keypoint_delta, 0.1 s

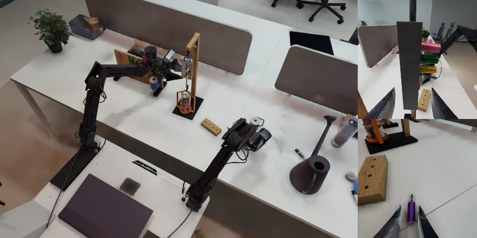R 281 1176 815, -52 40 76, 83 3 56, 23. L 19 906 966, 91 1 -41, -41 -3 -91, 46. Camera 1189, 0 80 60, 100 0 0

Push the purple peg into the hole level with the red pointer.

R500505499506504503499504497 L500500500500500500500500500
